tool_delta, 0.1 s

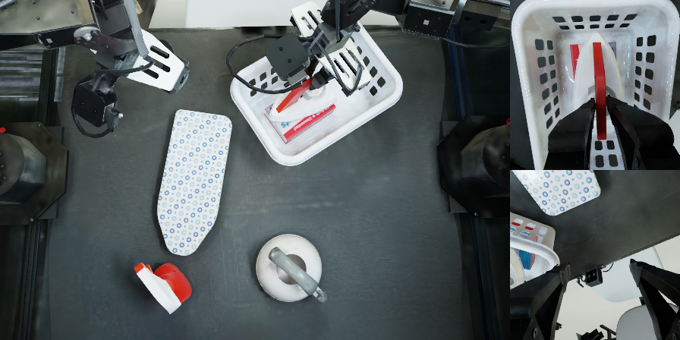R -149 583 276, 15 98 16, -85 5 53, 60. L 90 621 271, -23 96 -15, -54 0 84, 10. Camera 773, -1 98 19, 100 1 0

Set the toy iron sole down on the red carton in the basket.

R530484493499504489501 L493500520500500500490
